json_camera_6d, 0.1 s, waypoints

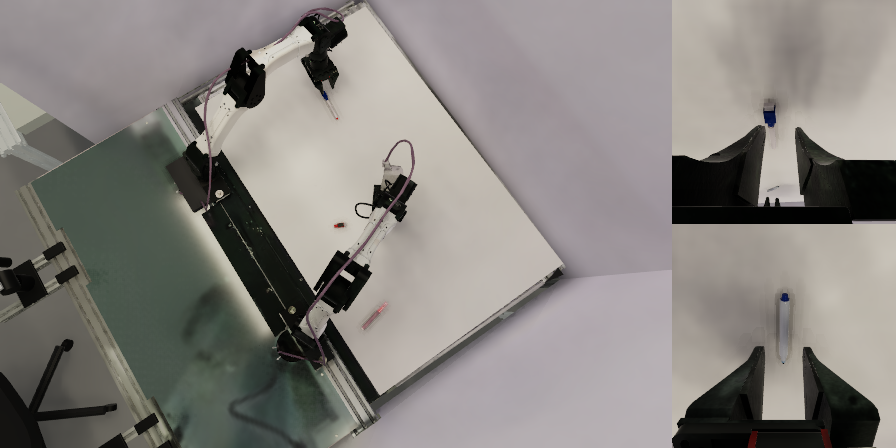R 152 -39 1297, 2 -17 99, -100 -6 1, 36. L -35 -459 1382, 2 17 99, 89 -46 6, 36. Camera 1318, 0 -18 -98
{"right": {"position": [0.152, -0.039, 1.297], "rotation": [-0.058, 0.984, 0.166, -0.998, -0.061, 0.014], "gripper": 0.036}, "left": {"position": [-0.035, -0.459, 1.382], "rotation": [-0.460, -0.874, 0.158, 0.888, -0.456, 0.059], "gripper": 0.036}}

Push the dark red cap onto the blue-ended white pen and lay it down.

{"right": {"position": [0.152, -0.039, 1.297], "rotation": [-0.056, 0.985, 0.162, -0.998, -0.058, 0.009], "gripper": 0.036}, "left": {"position": [-0.031, -0.440, 1.345], "rotation": [-0.344, -0.927, 0.146, 0.939, -0.342, 0.038], "gripper": 0.036}}
